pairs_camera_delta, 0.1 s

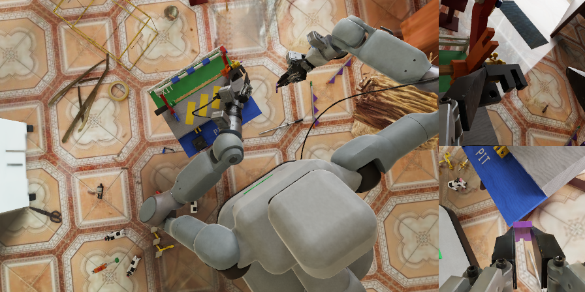R 229 -237 1115, -59 39 71, -4 -89 45, 15. L 66 -248 1041, 13 -88 46, 86 -13 -50, 69. Camera 1533, 0 -5 -100

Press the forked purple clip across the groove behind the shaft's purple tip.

R: position x=-25 y=-35 z=-28 rotation rx=+5.4 ry=-4.7 rz=-5.8 grip=-15 | L: position x=+0 y=+0 z=+0 grip=+1
